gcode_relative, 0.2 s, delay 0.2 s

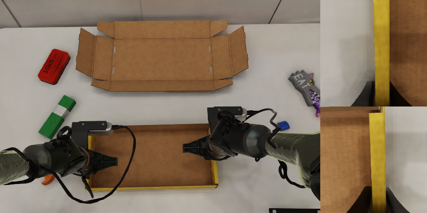R 223 -130 30, 13 1 -99, 3 -100 0, 8. L 190 190 20, 15 3 -99, 3 -100 -2, 8. Camera -9 -11 857, 40 2 -92, 0 -100 -2

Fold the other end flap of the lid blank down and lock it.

T1 G91 G1 X-20.3 Y-4.8 Z0.0 A-0.1 B-0.1 C-0.3 S0.0
T2 G91 G1 X-23.8 Y-6.8 Z0.0 A-0.4 B-0.2 C-0.4 S0.0
